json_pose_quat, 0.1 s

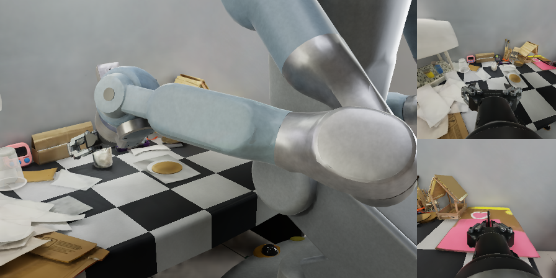R 512 -305 16, 93 3 -37, 3 -100 0, 17. L 295 330 129, 77 -22 -59, -24 -97 5, 104. Camera -520 735 484, 72 -61 -34, -64 -77 1
{"right": {"position": [0.512, -0.305, 0.016], "rotation": [0.011, -0.828, -0.013, -0.560], "gripper": 0.017}, "left": {"position": [0.295, 0.330, 0.129], "rotation": [0.075, 0.887, -0.099, 0.445], "gripper": 0.104}}

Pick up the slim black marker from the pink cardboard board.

{"right": {"position": [0.511, -0.306, 0.016], "rotation": [0.009, -0.826, -0.014, -0.563], "gripper": 0.000}}
